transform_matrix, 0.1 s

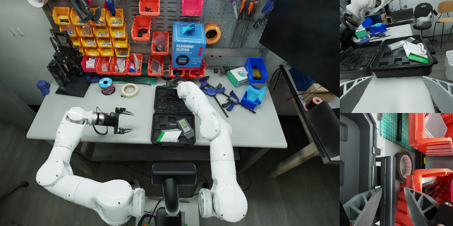R 789 -24 84, 77 24 -60, 62 -1 79, 33. L 447 219 117, 12 -92 -37, -98 -5 -19, 78. Camera -119 22 1061, 56 -1 -83, 1 -100 2
right matrix: -0.180 0.618 0.766 0.789 0.971 -0.013 0.238 -0.024 0.157 0.786 -0.597 0.084; gripper: 0.033
left matrix: -0.159 -0.980 0.122 0.447 -0.389 -0.051 -0.920 0.219 0.907 -0.193 -0.373 0.117; gripper: 0.078

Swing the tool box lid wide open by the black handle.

right matrix: -0.179 0.618 0.765 0.771 0.971 -0.013 0.238 -0.030 0.157 0.786 -0.598 0.101; gripper: 0.044
left matrix: -0.159 -0.980 0.120 0.446 -0.390 -0.050 -0.920 0.219 0.907 -0.193 -0.374 0.117; gripper: 0.079
